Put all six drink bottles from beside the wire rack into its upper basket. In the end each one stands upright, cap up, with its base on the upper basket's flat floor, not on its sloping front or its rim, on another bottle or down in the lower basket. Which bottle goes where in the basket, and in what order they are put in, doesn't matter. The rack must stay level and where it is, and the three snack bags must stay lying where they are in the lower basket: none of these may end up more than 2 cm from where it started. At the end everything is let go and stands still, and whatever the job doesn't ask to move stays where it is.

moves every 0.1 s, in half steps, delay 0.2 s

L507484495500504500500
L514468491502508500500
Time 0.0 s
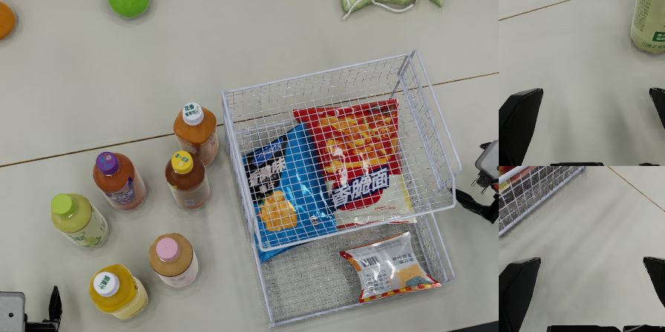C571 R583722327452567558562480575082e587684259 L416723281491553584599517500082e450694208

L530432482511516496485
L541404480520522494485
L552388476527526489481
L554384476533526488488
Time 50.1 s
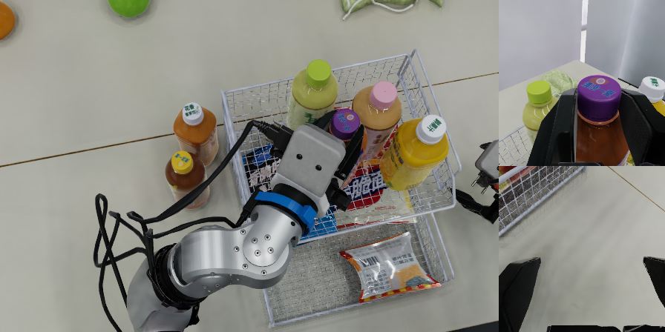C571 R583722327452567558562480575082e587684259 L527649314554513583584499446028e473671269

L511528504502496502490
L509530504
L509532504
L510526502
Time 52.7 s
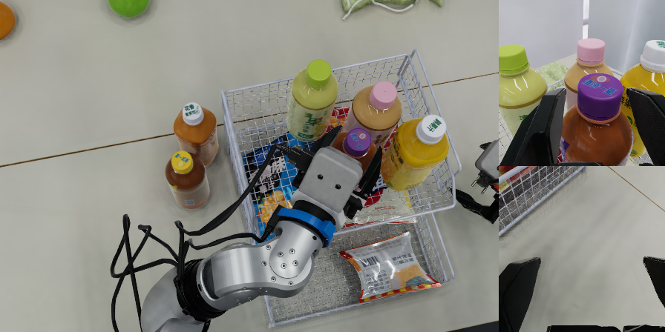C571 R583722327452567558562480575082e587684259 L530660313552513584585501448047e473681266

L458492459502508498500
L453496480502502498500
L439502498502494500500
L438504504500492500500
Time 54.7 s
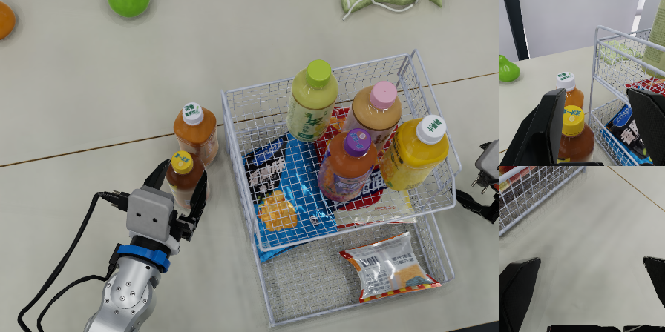C571 R583722327452567558562480575082e587684259 L478683314533512594594499467047e450695232

L486518497
L488514498
L491514496
L491512496
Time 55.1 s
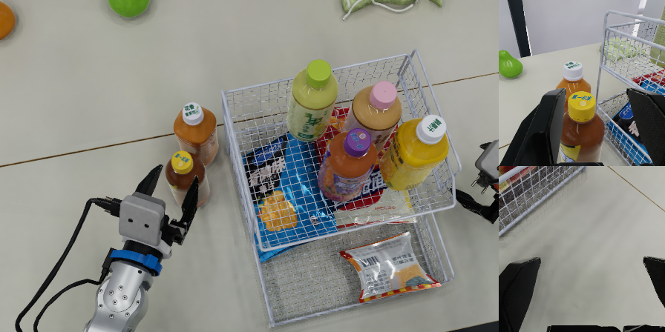C571 R583722327452567558562480575082e587684259 L475687313532511594595499468047e450696229

L491512496
L493512496502498500500
L495508497
hold
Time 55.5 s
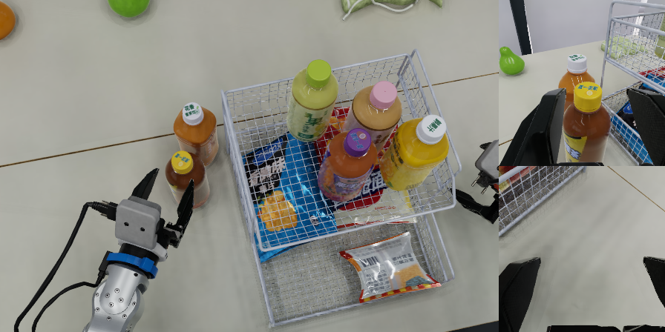C571 R583722327452567558562480575082e587684259 L473690313532511594595499468047e450697227

hold
hold
hold
L506518520
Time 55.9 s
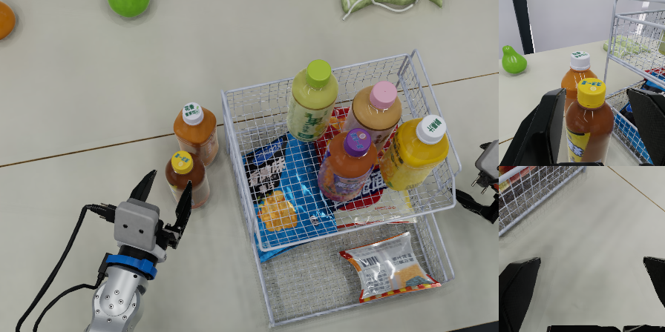C571 R583722327452567558562480575082e587684259 L473690313531511594595499469047e451697227

L512534539
L513540556
L515540554
L509524537
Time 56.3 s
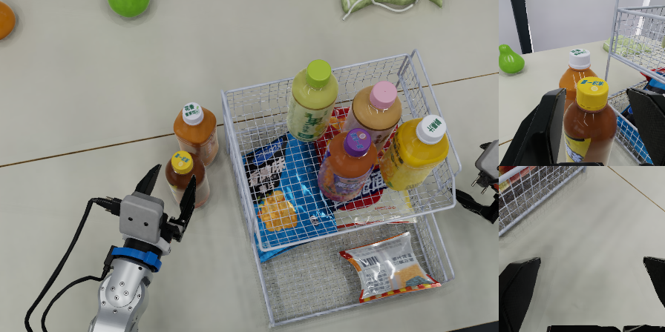C571 R583722327452567558562480575082e587684259 L474694318531510594595499469047e453698230

L506516520500502502494
L504504511500502502494
L507498507502502500460
L505496505502500500460
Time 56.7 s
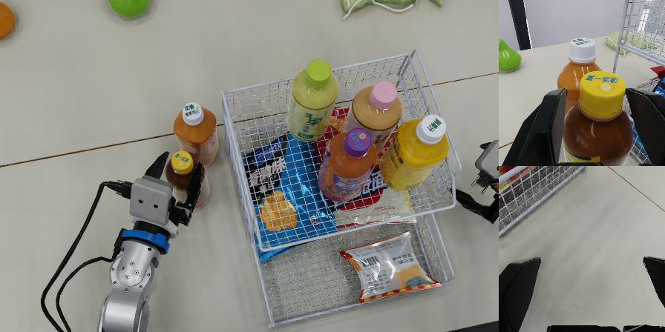C571 R583722327452567558562480575082e587684259 L475699323531512594595499468042e455699235

L504494503502500500472
L502494502500500500473
L504494503500502500473
L504484501
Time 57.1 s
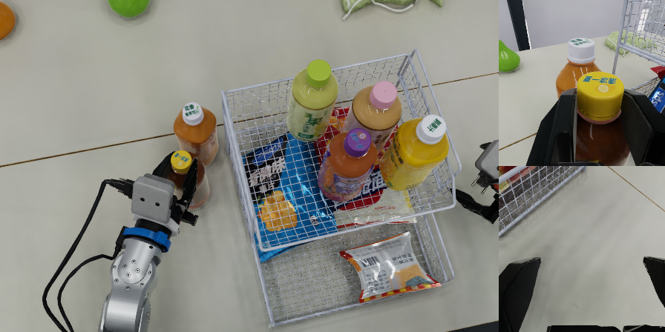C571 R583722327452567558562480575082e587684259 L476699324532511594595499468028e455699235

L502472498
L501448494
L500424492505502497490
L501428496509504498490
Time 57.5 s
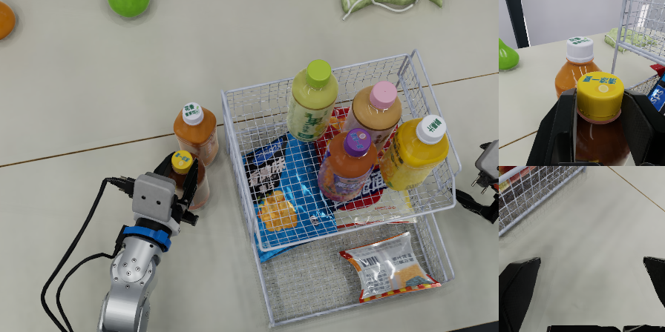C571 R583722327452567558562480575082e587684259 L476698323532516593595499468028e454698236

L504448499511504496490
L502472500507502497490
L500476502507500497490
L500476502509500498490
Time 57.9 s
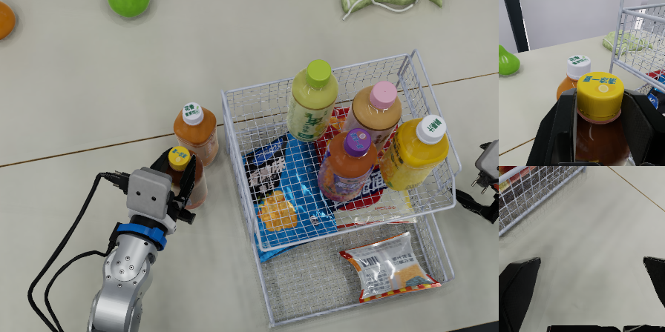C571 R583722327452567558562480575082e587684259 L476692322533515593594499467028e453696237

L500474502509500498490
L502476502509500498490
L502484500
L500492500
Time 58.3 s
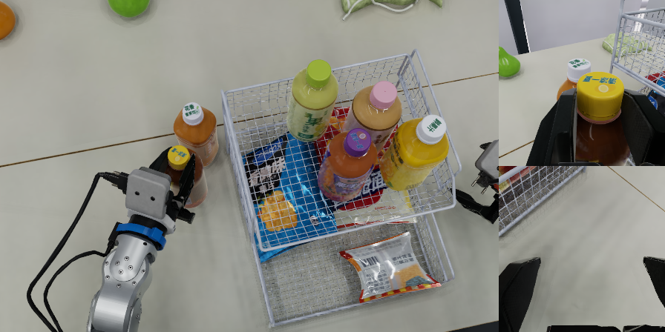C571 R583722327452567558562480575082e587684259 L476690322533513593594499466028e453696237

hold
hold
hold
hold
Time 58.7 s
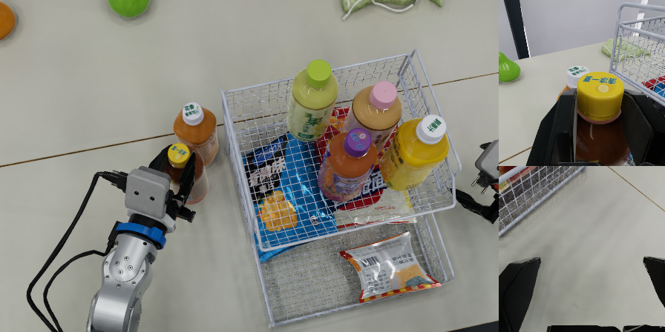C571 R583722327452567558562480575082e587684259 L476689322533511594594499467028e452695237

L499470496500502500490
L500440490500504500490
L502406480498508500490
L503390474498512500490
L506386473496514499490
L508388473494512499490
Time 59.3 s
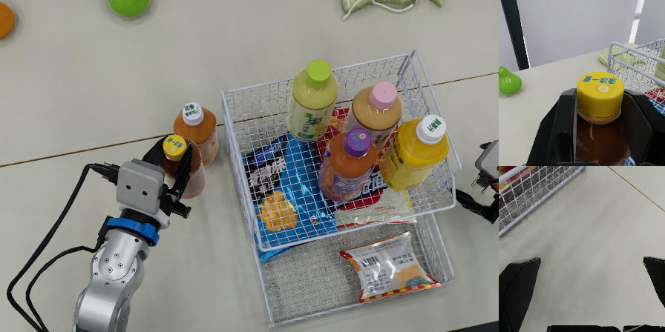C571 R583722327452567558562480575082e587684259 L476673320537510592593501463028e449689241

L513390476492512498490
L516396481490512498490
L528404494490510498490
L540412502488508498490
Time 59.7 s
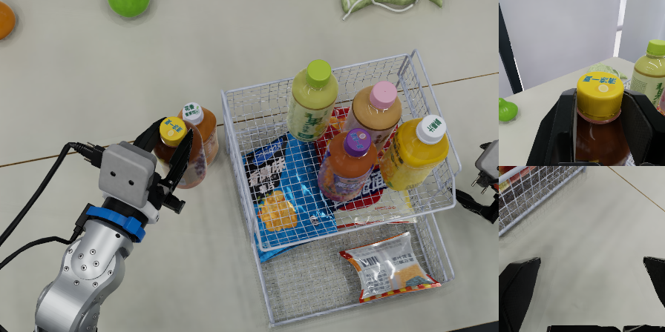C571 R583722327452567558562480575082e587684259 L480649316545508589589503455028e447675250

L565432511486508497490
L582452519484506499490
L585490515485506501490
L578512510487502501490
